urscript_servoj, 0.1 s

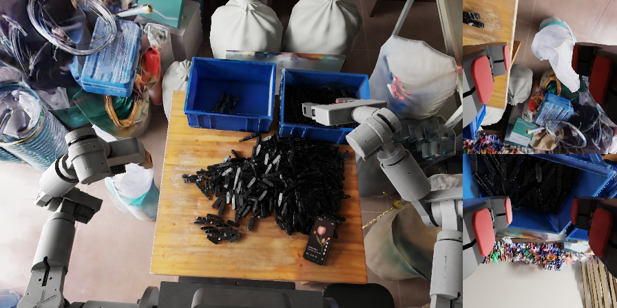R joints -9 71 39 -78 -131 -93 31, 726 -266 216, 58 12 -81, -21 98 0, 106. L joints -151 -76 129 -113 -52 137 100, 471 391 173, 23 7 -97, -24 97 1, 106. Camera 41 17 1291, 41 3 -91, 6 -100 0
servoj([-0.1610, 1.2437, 0.6806, -1.3628, -2.2797, -1.6206, 0.5495]) # right
rq_move(0) # right
servoj([-2.6408, -1.3245, 2.2566, -1.9749, -0.9162, 2.3863, 1.7473]) # left
rq_move(0) # left

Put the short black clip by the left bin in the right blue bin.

halt
